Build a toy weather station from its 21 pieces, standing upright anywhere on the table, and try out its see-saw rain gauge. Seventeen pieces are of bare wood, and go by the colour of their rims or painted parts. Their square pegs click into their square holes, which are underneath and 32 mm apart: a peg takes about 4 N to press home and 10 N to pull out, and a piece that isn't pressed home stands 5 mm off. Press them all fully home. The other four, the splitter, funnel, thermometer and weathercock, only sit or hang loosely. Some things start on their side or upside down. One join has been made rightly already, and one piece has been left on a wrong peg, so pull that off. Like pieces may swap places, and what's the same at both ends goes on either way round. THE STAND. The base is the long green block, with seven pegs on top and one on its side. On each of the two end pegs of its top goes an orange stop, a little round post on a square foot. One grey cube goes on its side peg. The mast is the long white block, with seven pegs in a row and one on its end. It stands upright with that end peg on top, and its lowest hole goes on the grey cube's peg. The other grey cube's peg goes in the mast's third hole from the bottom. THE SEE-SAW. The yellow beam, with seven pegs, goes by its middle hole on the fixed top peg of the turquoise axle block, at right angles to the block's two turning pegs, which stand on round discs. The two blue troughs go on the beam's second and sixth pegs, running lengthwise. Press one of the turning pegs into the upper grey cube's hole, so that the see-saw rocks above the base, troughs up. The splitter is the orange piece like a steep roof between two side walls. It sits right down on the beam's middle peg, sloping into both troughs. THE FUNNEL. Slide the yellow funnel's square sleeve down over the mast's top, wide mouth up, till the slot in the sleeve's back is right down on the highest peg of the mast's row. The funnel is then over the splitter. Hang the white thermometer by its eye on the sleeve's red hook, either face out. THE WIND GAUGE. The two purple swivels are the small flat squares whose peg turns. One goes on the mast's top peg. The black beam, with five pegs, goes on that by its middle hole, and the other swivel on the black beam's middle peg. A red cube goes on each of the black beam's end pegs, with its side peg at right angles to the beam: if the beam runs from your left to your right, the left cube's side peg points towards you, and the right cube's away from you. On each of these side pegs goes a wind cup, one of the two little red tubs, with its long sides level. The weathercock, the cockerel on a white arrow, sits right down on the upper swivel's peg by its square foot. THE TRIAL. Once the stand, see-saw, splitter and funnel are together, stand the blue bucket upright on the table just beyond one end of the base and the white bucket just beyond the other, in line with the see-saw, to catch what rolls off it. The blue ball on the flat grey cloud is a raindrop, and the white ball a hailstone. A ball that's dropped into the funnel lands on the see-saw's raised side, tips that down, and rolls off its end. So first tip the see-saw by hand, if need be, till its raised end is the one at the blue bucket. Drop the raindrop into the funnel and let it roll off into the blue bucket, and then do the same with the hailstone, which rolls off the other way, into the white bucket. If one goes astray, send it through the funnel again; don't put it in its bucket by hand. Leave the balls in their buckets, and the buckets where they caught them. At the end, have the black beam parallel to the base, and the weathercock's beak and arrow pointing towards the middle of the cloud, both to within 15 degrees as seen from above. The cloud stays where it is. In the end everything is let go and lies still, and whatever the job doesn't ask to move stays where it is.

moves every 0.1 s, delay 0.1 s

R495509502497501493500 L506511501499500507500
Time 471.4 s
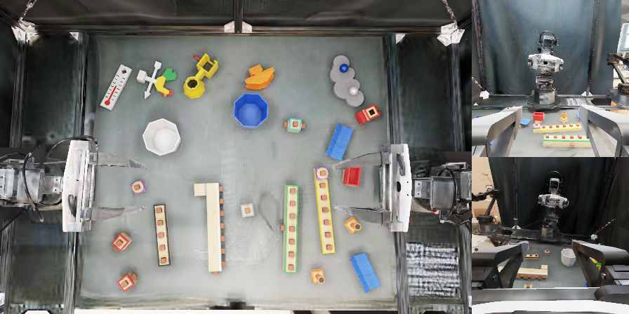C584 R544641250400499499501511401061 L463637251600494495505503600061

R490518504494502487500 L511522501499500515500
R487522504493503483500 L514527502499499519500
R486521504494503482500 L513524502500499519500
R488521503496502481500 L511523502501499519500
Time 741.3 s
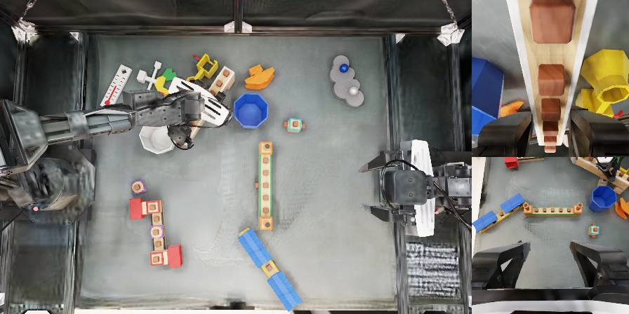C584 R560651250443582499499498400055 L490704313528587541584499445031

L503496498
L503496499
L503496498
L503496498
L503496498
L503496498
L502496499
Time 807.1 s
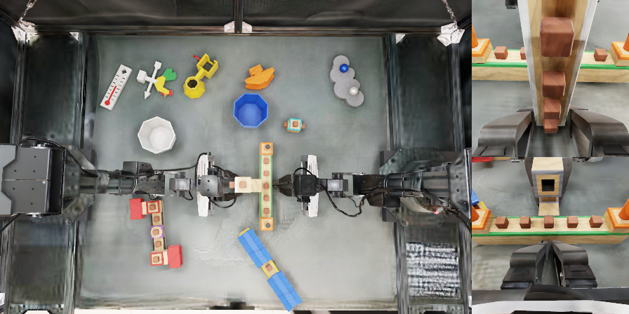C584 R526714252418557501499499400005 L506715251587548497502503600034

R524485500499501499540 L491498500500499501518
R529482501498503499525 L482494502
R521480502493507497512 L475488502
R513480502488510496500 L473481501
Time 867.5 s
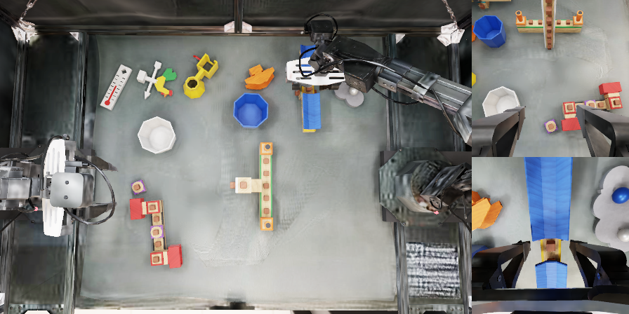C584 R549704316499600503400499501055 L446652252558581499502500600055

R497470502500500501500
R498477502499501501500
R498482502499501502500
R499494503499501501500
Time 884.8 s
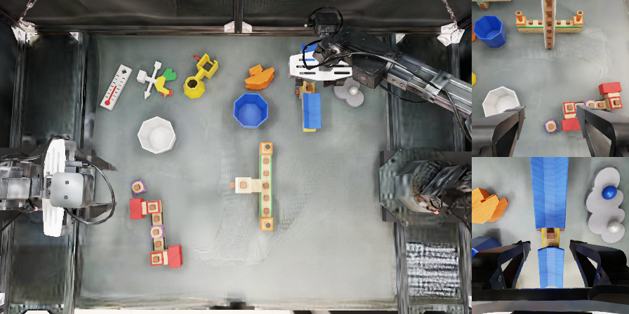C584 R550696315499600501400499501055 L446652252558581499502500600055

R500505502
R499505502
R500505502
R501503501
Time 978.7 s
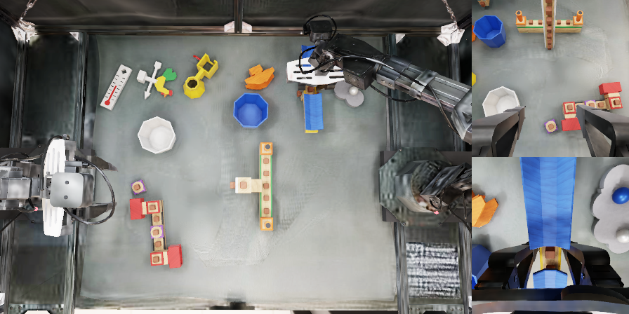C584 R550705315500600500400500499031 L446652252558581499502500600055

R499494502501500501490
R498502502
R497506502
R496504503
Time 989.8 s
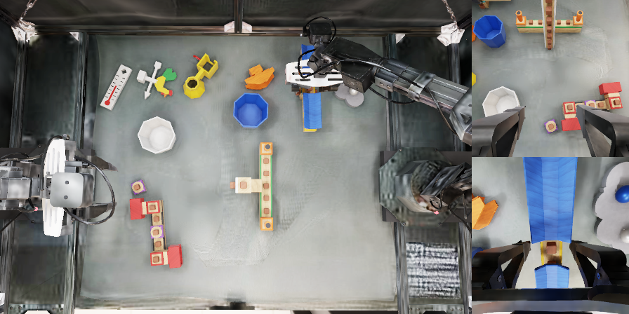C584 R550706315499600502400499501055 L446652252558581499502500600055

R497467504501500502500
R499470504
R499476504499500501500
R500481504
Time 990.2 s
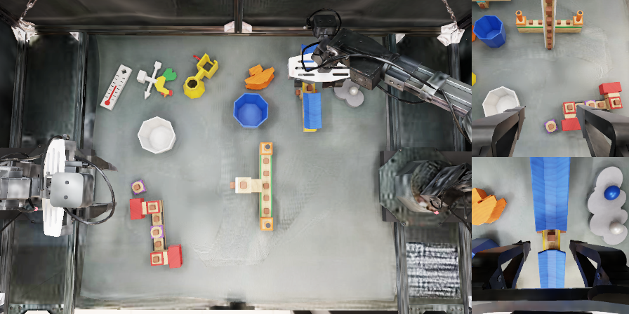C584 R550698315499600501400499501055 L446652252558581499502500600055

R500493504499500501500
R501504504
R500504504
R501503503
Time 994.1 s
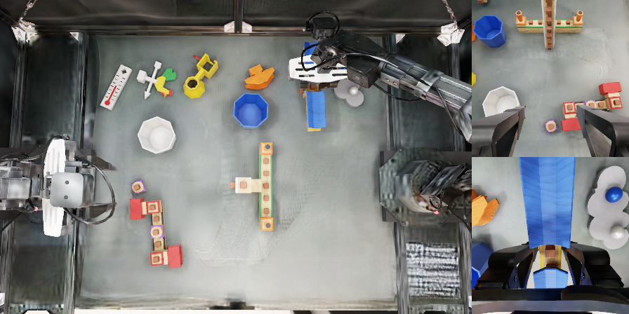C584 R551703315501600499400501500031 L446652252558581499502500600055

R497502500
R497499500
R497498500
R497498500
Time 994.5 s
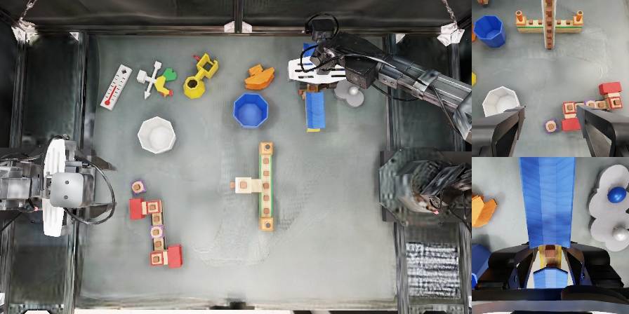C584 R551705315501600499400501500031 L446652252558581499502500600055

R497498500
R497498500
R497498500
R498498500
R498498500
R498498501
R499498501
R499498501
R498498501
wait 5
R500502500501501501490
R499505501
R500508499501501501490
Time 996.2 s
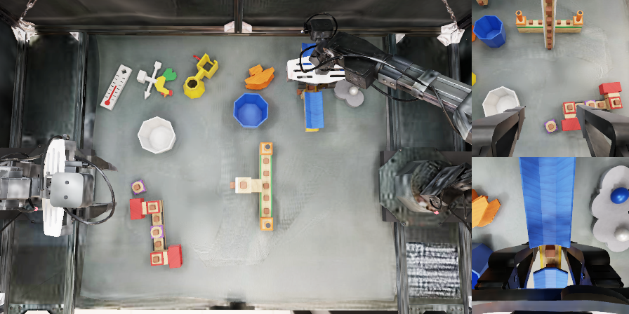C584 R550705316499600500400499500031 L446652252558581499502500600055

R501511497501502501490
R502512496
R504512496
R504511496
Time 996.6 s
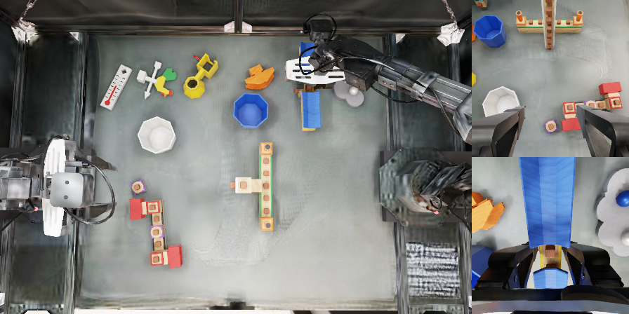C584 R549706316496600503400496500031 L446652252558581499502500600055

R505509496
R505508496498501498490
R505508496498501498490
R506508495498501498490
R506508495498501498490
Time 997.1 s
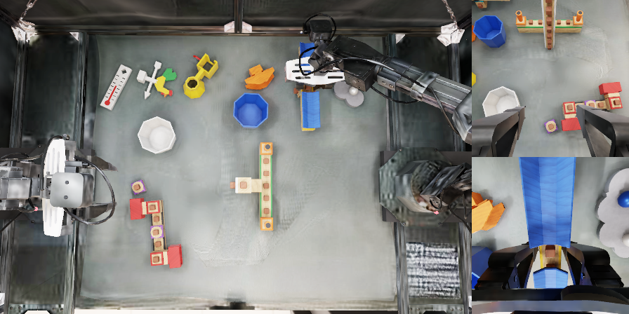C584 R549707316496600503400496500031 L446652252558581499502500600055

R504506497
R502504499
R502502499
hold
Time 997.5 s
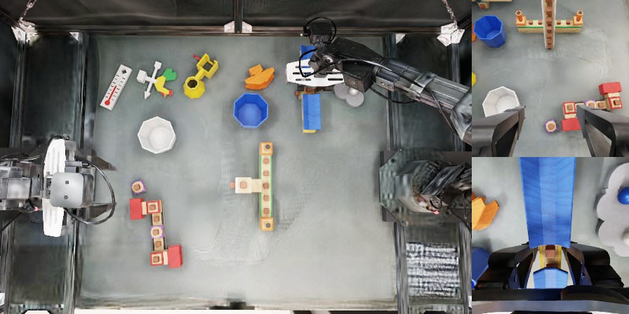C584 R550708316498600502400498501031 L446652252558581499502500600055

hold
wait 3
R500500500500500500525
R501500500500500500525
R501500501500500500518
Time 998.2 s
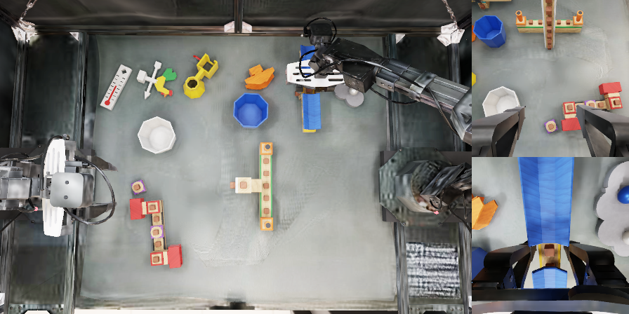C584 R550709315498600502400498501045 L446652252558581499502500600055

hold
hold
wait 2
R496489503501500501500
R493479506503500502500
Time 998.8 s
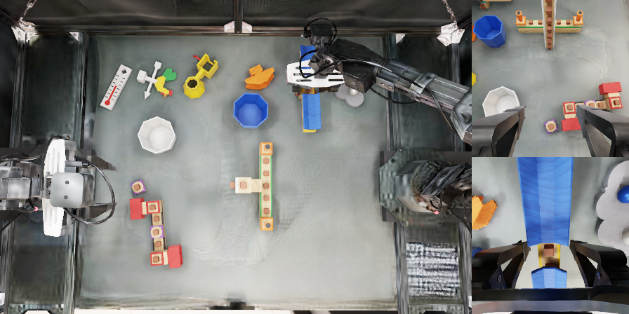C584 R550709315498600501400498501055 L446652252558581499502500600055

R493470506503500503500
R495466506502500503500
R498469502500500501500
R499473501500501500500
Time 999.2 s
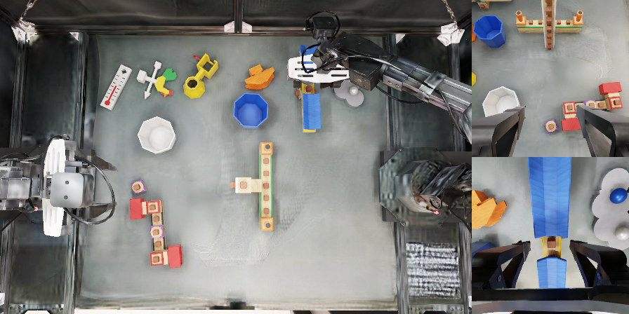C584 R549701316497600502400497501055 L446652252558581499502500600055

R500480501499501499500
R500484502
R500496501499501499500
R500505501
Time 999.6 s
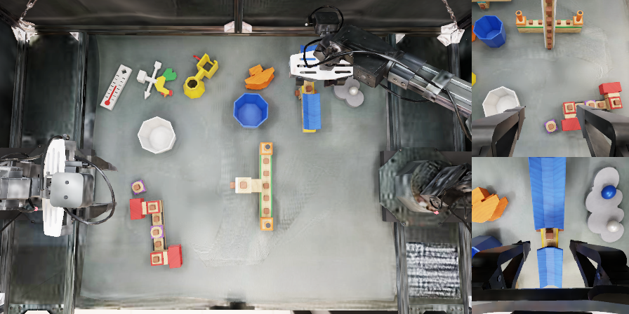C584 R550696315499600500400499501055 L446652252558581499502500600055

R500506502
R500505501
R501504500
R502504500
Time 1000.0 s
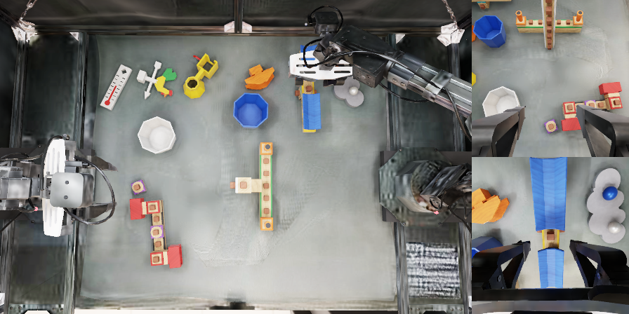C584 R550696315498600501400498501055 L446652252558581499502500600055

R501503500
R502503500
R502502500
hold
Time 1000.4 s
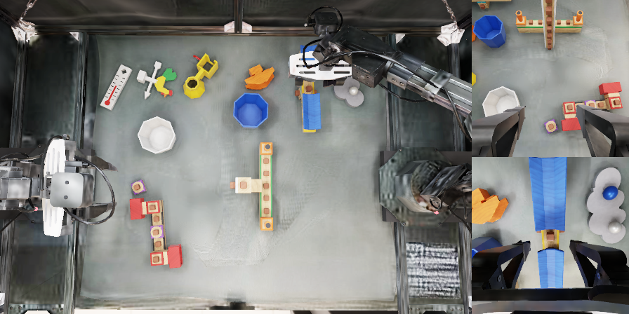C584 R550697315499600501400499501055 L446652252558581499502500600055

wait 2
R501509500499500499500
R500517501499499499500
R499524501
R499527501500498500500
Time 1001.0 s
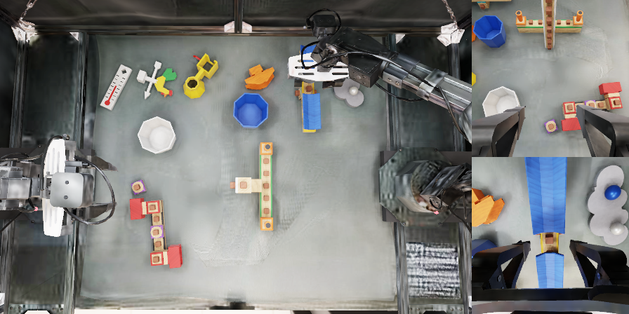C584 R550701315500600500400500502055 L446652252558581499502500600055

R499522501
R499516501
R499508501500499501462
R499503500500499501462
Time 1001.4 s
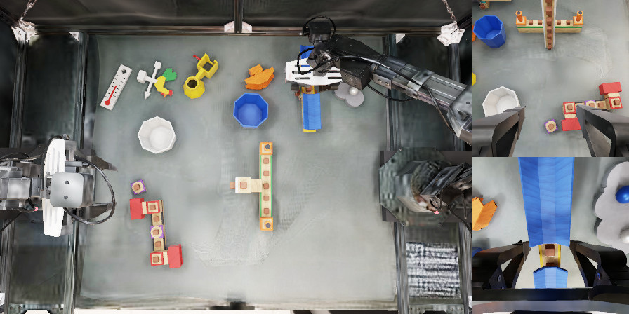C584 R550708315500600499400500501049 L446652252558581499502500600055

R500501500500498500476
R500500500500498500487
R500500500500498500487
R500500500500499500487
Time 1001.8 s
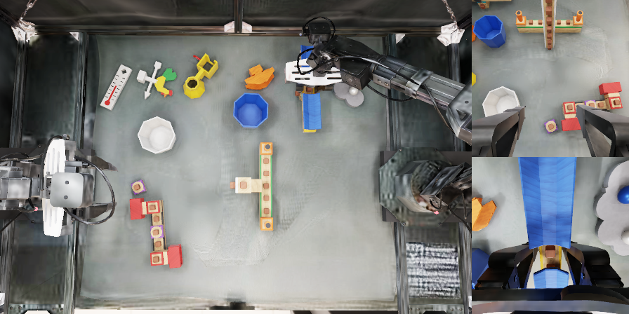C584 R550709316500600499400500501031 L446652252558581499502500600055

hold
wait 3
R497489503502499502490
R494478506503499503490
R494470505503500503490
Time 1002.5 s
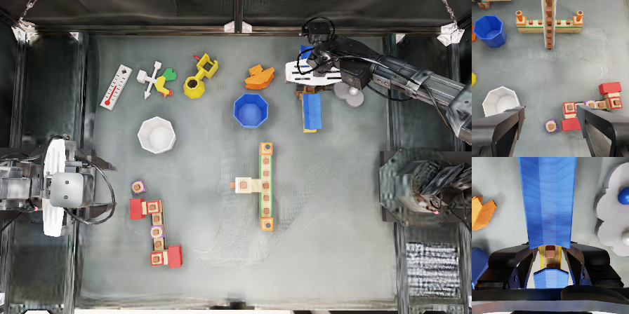C584 R550708315500600499400500500031 L446652252558581499502500600055

R494465505503500503490
R499481502501500501490
R502497499499500500490
R501505500
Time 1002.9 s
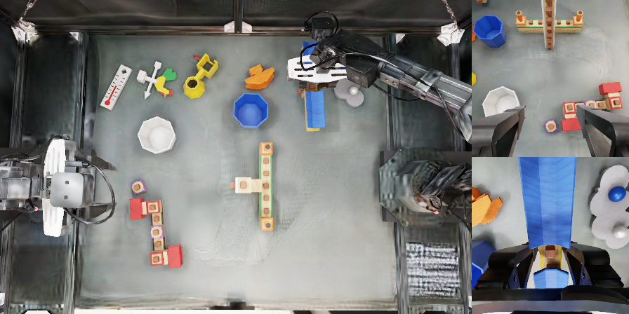C584 R550702315500600499400500500031 L446652252558581499502500600055

R501509500
R500507500
R500503501
hold
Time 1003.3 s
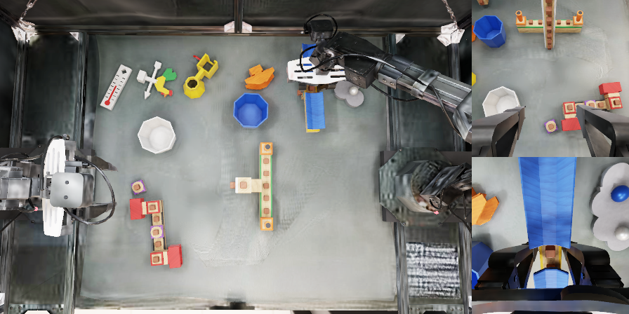C584 R550705315500600498400500499031 L446652252558581499502500600055

hold
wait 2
R499502501501501500490
R499504501502502500490
R499507501502502500490
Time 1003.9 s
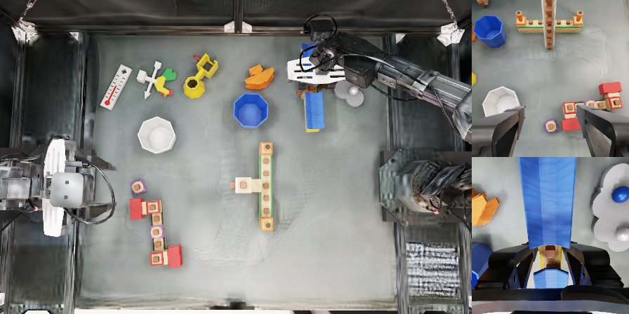C584 R550705315499600499400499500031 L446652252558581499502500600055

R498508500502502500490
R498508499
R499507499
R499504498
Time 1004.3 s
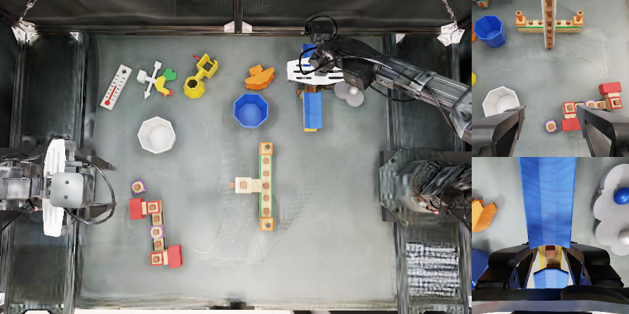C584 R550708316499600501400499502031 L446652252558581499502500600055

R499502498
R499501498
R499501498
R499501498
R499501498
R499501498
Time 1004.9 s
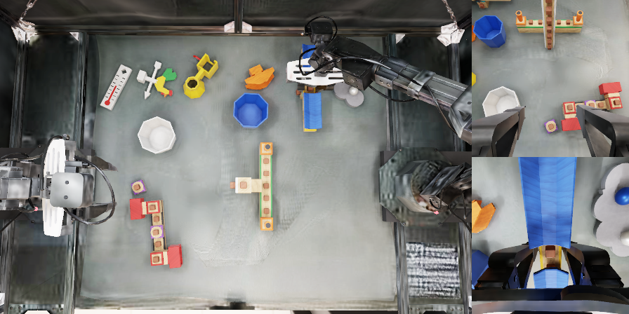C584 R550709316499600501400499502031 L446652252558581499502500600055

R499501498
R499501498
R499501498
R498500498
R498500498
hold
R499500499500500500525
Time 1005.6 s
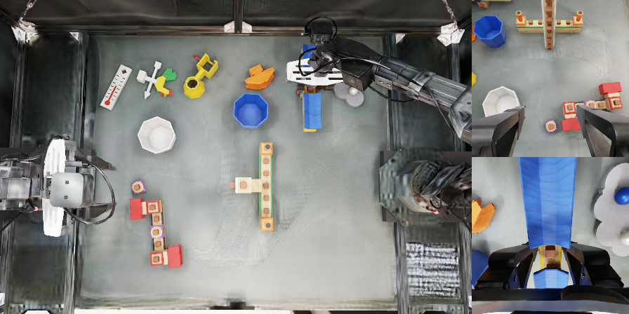C584 R550709316500600501400500502031 L446652252558581499502500600055

R499501498500500500525
R499500499500499500518
hold
hold
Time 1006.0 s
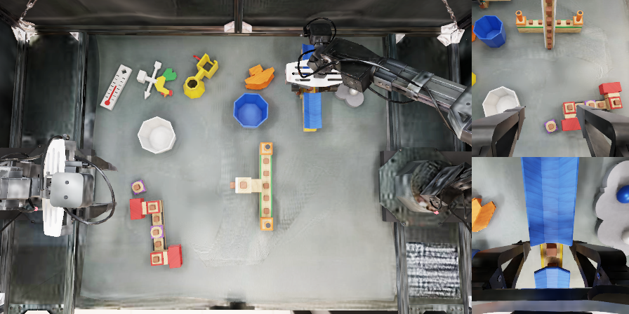C584 R550709315500600501400499502055 L446652252558581499502500600055

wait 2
R496489504501500501500
R494479506503500503500
R494470506503500503500
R494464506503500503500
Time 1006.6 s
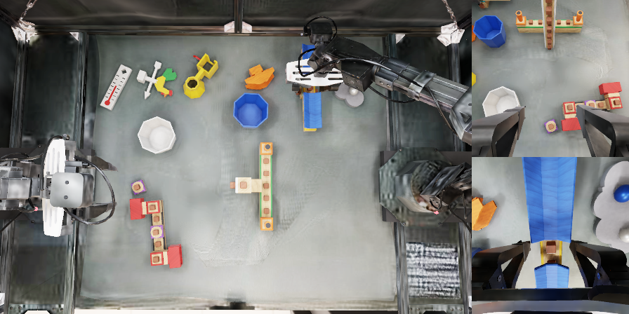C584 R550706316500600501400499502055 L446652252558581499502500600055

R497467504501500502500
R500471502
R501477503500500501500
R501482503499500501500
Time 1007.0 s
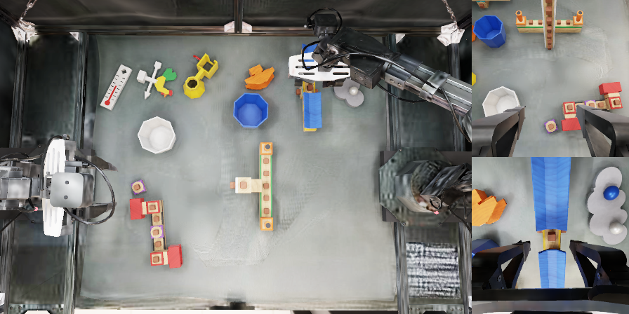C584 R550698315499600501400499502055 L446652252558581499502500600055

R501495503
R502505503500501500500
R501505503
R502504502
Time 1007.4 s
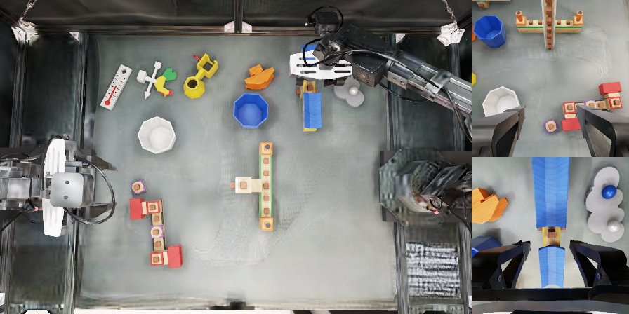C584 R550697315499600500400499502055 L446652252558581499502500600055

R502502502
R502502502
R502502502
R502501501
R502501501
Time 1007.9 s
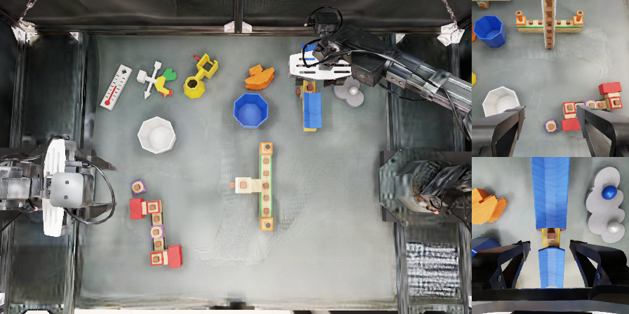C584 R550697315499600500400499502055 L446652252558581499502500600055

hold
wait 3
R500509501
R500516502
R501524502500499500500
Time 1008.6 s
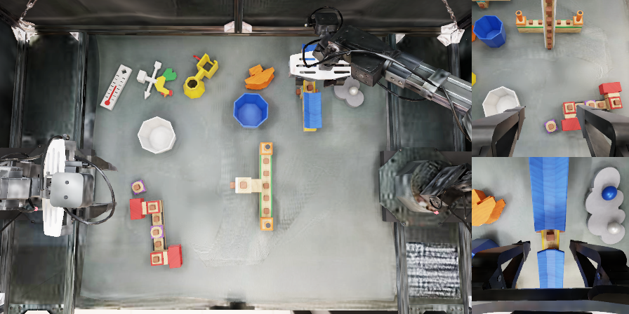C584 R550699316500600500400500502055 L446652252558581499502500600055

R500527502
R500522502
R500516501
R500509500500499500462
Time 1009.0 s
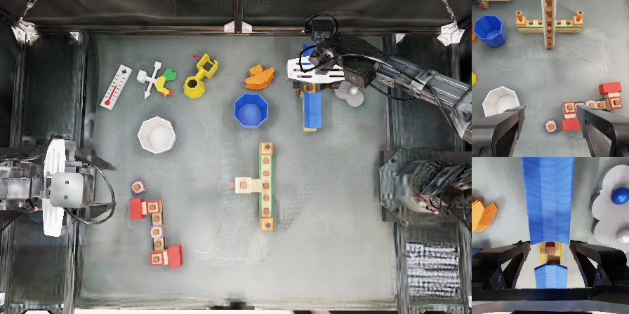C584 R550707316500600500400500502055 L446652252558581499502500600055

R500504500500499500462
R500501500500499500476
R500500500500499500487
R500500500500499500487
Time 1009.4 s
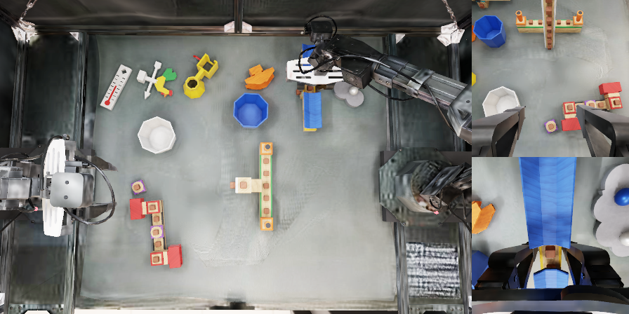C584 R550709316500600500400500502031 L446652252558581499502500600055

R500500500500499500487
hold
hold
hold
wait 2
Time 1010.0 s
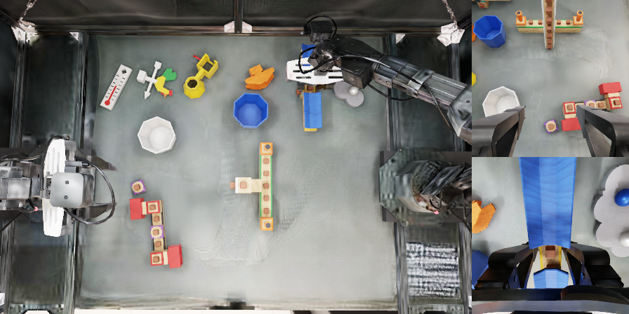C584 R550709316500600500400500502031 L446652252558581499502500600055

R497489503501500502490
R494479506502500503490
R494470504502500503490
R494464503503499503490
R497479499501499501490
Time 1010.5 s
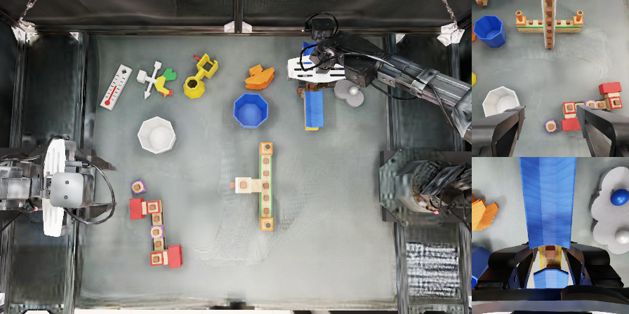C584 R551705316499600500400499501031 L446652252558581499502500600055

R498497495500499500490
R497506496
R498509497
R498507497
